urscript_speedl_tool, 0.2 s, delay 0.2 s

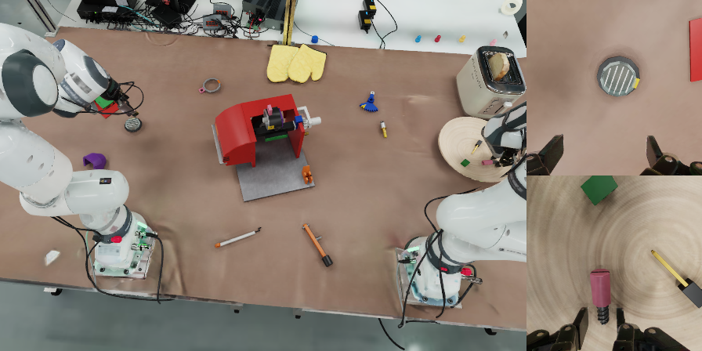R 917 1071 599, 20 98 -7, -11 9 99, 30. L -491 983 778, 25 95 17, -56 0 83, 85. Camera 1110, 1 90 44, 100 -1 0

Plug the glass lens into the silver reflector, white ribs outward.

speedl(in_tool([0.000, 0.000, 0.000, 0.00, 0.00, 0.00]), a=5) # right
rq_move(164) # right
speedl(in_tool([0.010, 0.006, 0.017, -0.08, 0.05, -0.34]), a=5) # left
rq_move(1) # left
